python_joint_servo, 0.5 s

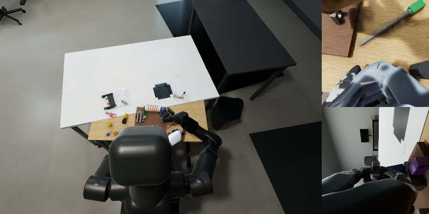R joints -46 -32 43 -9 147 -23 -71, 513 -100 97, 91 40 -7, -7 -1 -100, 13, tips -22 110 162, -23 144 179, -27 98 112, -46 102 113, -63 103 107. L joints -45 4 -76 -12 105 -7 -44, 342 -157 39, 50 4 -86, 6 -100 -1, 47, tips 48 101 159, 50 171 163, 42 111 102, 62 113 95, 77 117 89. Camera -27 -37 1125, 47 -3 -88, -4 -100 2
right.servo_j([-0.798, -0.558, 0.750, -0.165, 2.567, -0.410, -1.239])
right.gripper.move(0.013)
right.move_thumb(-0.022, 0.110, 0.162)
right.move_index(-0.023, 0.144, 0.179)
right.move_middle(-0.027, 0.098, 0.112)
right.move_ring(-0.046, 0.102, 0.113)
right.move_little(-0.063, 0.103, 0.107)
left.servo_j([-0.786, 0.073, -1.334, -0.203, 1.829, -0.117, -0.773])
left.gripper.move(0.047)
left.move_thumb(0.048, 0.101, 0.159)
left.move_index(0.050, 0.171, 0.163)
left.move_middle(0.042, 0.111, 0.102)
left.move_ring(0.062, 0.113, 0.095)
left.move_little(0.077, 0.117, 0.089)

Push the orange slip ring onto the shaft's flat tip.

right.gripper.move(0.000)
right.move_thumb(-0.022, 0.109, 0.162)
left.servo_j([-0.787, 0.070, -1.358, -0.176, 1.835, -0.083, -0.741])
left.gripper.move(0.043)
